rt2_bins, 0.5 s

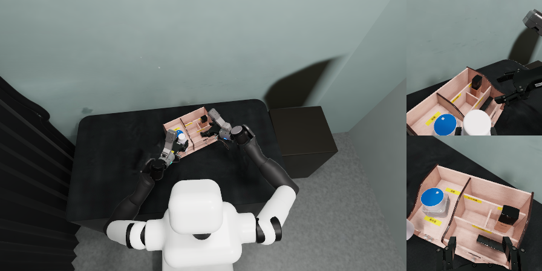R 569 -41 191, 52 59 -61, 74 -67 -1, 71. L 481 88 233, 80 -41 -45, -46 -89 0, 44. Camera -105 -3 1369, 47 -1 -88, -4 -100 0

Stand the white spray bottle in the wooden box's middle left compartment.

0 134 107 131 128 128 127 0 174 108 136 129 128 128 255
